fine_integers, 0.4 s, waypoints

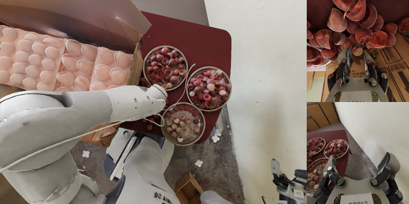R 456 -350 297, 92 25 -29, 25 -97 -2, 126. L 357 280 43, -11 32 -94, -98 14 16, 33. Camera 389 200 704, -3 -2 -100, 53 -85 0
45554,-35007,29740,-23829,-2908,-17586,12620,35692,27968,4329,-19191,22746,4895,3337

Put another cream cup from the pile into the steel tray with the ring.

45553,-35007,29740,-23829,-2908,-17587,12620,35759,28242,3870,-19232,22704,4872,3310
